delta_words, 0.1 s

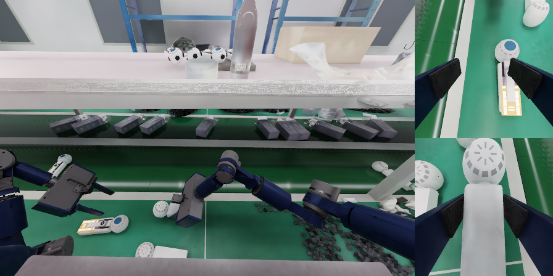R -121 563 266, -56 82 7, 9 -3 100, 50. L -400 545 287, 58 81 5, 7 1 -100, 76. Base. Camera 636, 1 61 79, 100 -1 0

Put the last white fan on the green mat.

R left 13 down 4 near 17 cw 1 close 42 L tipaway 0 B500500500
